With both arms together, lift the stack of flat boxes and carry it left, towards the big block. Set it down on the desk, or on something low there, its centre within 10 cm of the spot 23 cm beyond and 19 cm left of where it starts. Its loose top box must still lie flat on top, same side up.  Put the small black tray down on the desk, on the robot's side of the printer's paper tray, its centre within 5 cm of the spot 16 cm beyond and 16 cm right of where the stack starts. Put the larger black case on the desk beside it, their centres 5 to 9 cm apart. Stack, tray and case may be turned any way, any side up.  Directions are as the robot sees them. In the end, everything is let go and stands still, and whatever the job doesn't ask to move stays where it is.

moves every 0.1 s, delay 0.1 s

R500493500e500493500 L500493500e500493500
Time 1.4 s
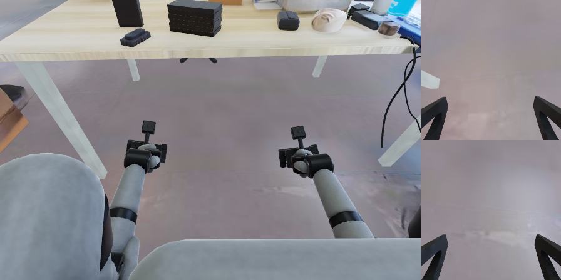C546 R581657385510566574598481504089e573602267 L439652384484564575598520503089e454601266

R501486499e500486500 L500486500e500486500
R501481499e500481500 L500480501e500480500
R501479500e500479500 L500478501e500478500
R501478500e500478500 L501478500e500478500
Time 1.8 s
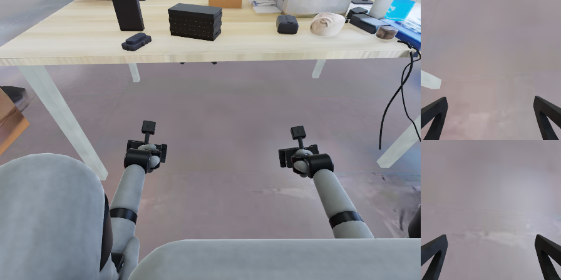C546 R581657385510566574598481504089e573603267 L439652384484564575598520503089e454602266

R501479499e500478500 L501478500e500478500
R501479499e500478500 L500478501e500478500
R501479499e499479500 L500478501e500478500
R501479499e500479500 L500478501e500478500
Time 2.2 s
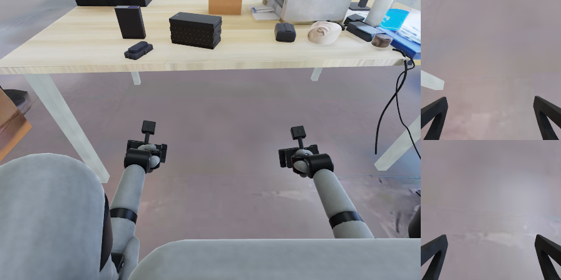C546 R581657385510566574598481504089e573603267 L439652384484564575598520503089e454602266

R500478500e500478500 L500477500e500478500
R501478500e500478500 L501478500e500478500
R501478499e500479500 L501478501e500478500
R501479499e500479500 L500478501e500478500
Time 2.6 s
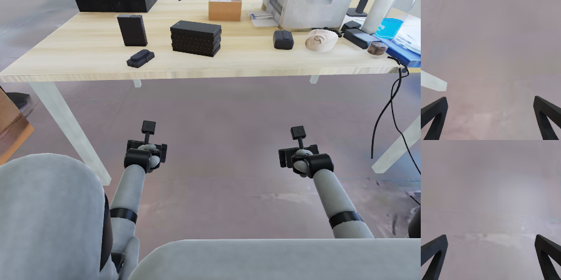C546 R581657385510566574598481504089e573603267 L439652384484564575598520503089e454602266

R501479500e500479500 L500478500e500478500
R501478500e500478500 L501478500e500478500
R501478499e500478500 L500478501e500478500
R501478499e500478500 L500478501e500478500
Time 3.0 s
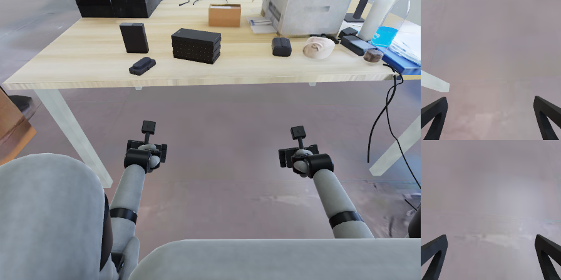C546 R581657385510566574598481504089e573603267 L439652384484564575598520503089e454602266

R501478500e500478500 L500478500e500478500
R501479500e500478500 L501477500e500478500
R501478499e500479500 L501478500e500478500
R501479499e500479500 L500478501e500478500
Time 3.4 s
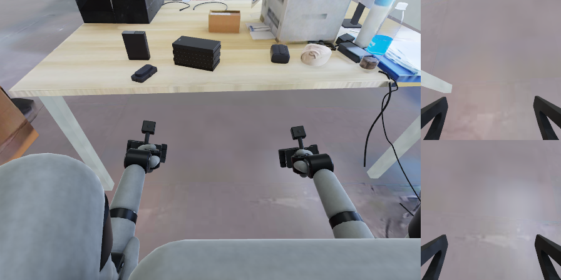C546 R581657385510566574598481504089e573603267 L439652384484564575598520503089e454602266

R501479500e500479500 L500478500e500478500
R501478500e500479500 L500478500e500478500
R501478499e500479500 L500478501e500478500
R500478500e500478500 L500478500e500478500
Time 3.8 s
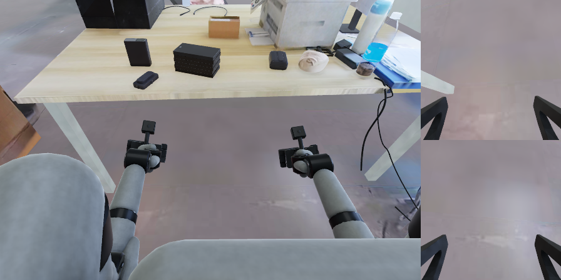C546 R581657385510566574598481504089e573603267 L439652384485564575598520503089e454602266

R501479500e500478500 L500479500e500478500
R501478499e500478500 L501479500e500478500
R501479499e500479500 L501478500e500478500
R501478500e500479500 L500478501e500478500
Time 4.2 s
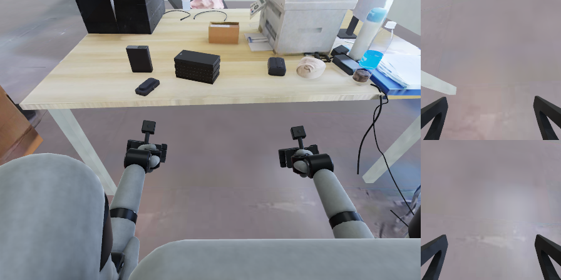C546 R581657385510566574598481504089e573603267 L439652384485564575598520503089e454602266

R501478500e500479500 L500479500e500478500
R501478500e500478500 L500478500e500478500
R500478500e500478500 L500478500e500478500
R501478499e500478500 L500479500e500478500
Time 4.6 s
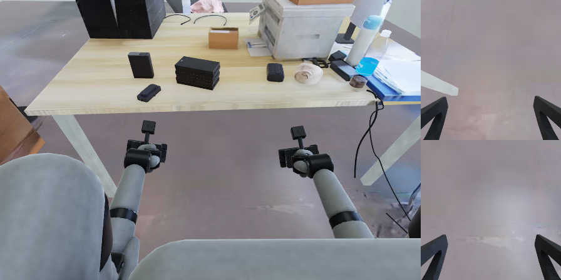C546 R581657385510566574598481504089e573603267 L439652384485564575598520503089e454602266

R501479499e500479500 L500479500e500478500
R501479499e500479500 L500478500e500478500
R501478500e500478500 L500478501e500478500
R501478500e500478500 L500479500e500478500
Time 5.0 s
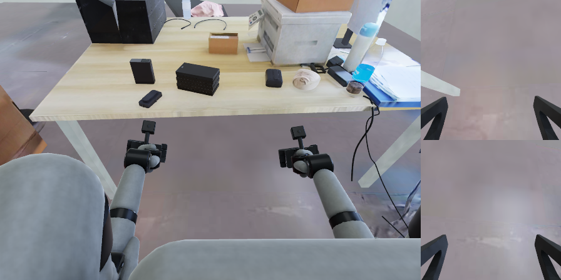C546 R581657385510566574598481504089e573603267 L439652384485564575598520503089e454602266

R501478500e500478500 L501478500e500478500
R501479499e500479500 L501478500e500478500
R501479499e500479499 L500479500e500478500
R501479499e500479500 L500479500e500478500
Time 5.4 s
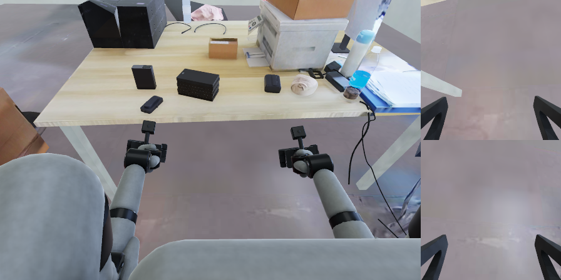C546 R581657385510566574598481504089e573603267 L439652384485564575598520503089e454602266

R501478500e500478500 L500478500e500478500
R501478500e500478500 L500478500e500478500
R500478500e500479500 L500479500e500478500
R500479499e500479500 L500479500e500478500
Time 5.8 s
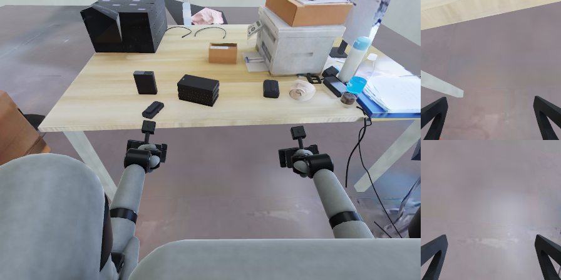C546 R581657385510566574598481504089e573603267 L439652384485564575598520503089e454602266

R501479499e500479500 L500479500e500478500
R501478500e500478500 L500478500e500478500
R501478500e500478500 L500478500e500478500
R500478500e500478500 L500479500e500478500
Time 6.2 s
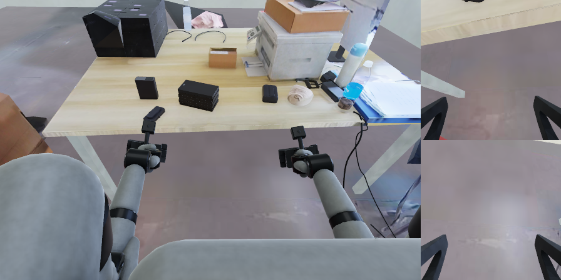C546 R581657385510566574598481504089e573603267 L439652384485564575598520503089e454602266

R500478500e500479500 L500479500e500478500
R501479499e500479500 L500478500e500478500
R500482500e500482500 L500482501e500482500
R500489500e500489500 L500489500e500489500
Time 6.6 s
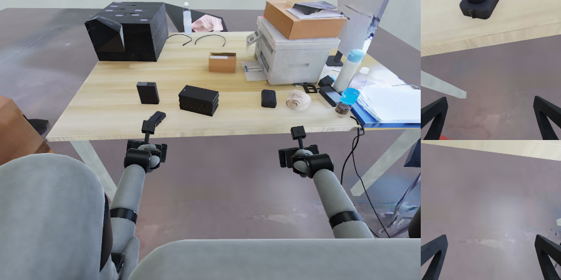C546 R581657385510566574598481504089e573603267 L439652384485564575598520503089e454602266

R501495499e499494500 L500495500e500494500
R500498499e499496500 Le500495500
Re499496500 Le500496500
Re499496500 Le501496501
